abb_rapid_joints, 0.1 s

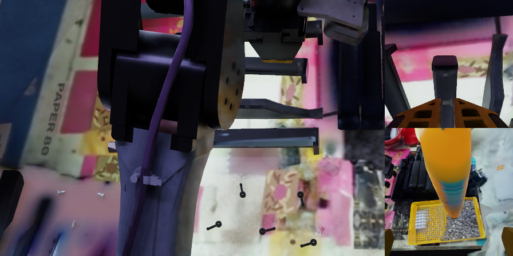R joints -40 40 64 -66 -33 -25, 191 -218 311, 83 0 -56, 0 -100 -1, 93. L joints -11 136 118 -73 0 82, 449 83 53, -2 1 -100, -100 6 2, 6. Camera -109 2 714, 55 22 -81, 12 -98 -18
T_ROB_R: MoveAbsJ [-40.5,40.3,64.1,-65.9,-32.7,-25.4], vmax, fine, tool0;
T_ROB_R: g_MoveTo 93.0;
T_ROB_L: MoveAbsJ [-11.3,136.5,118.5,-73.2,-0.4,82.0], vmax, fine, tool0;
T_ROB_L: g_MoveTo 6.4;

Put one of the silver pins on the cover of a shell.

T_ROB_L: MoveAbsJ [-11.7,136.4,117.4,-71.6,-0.1,81.4], vmax, fine, tool0;
T_ROB_L: g_MoveTo 2.3;
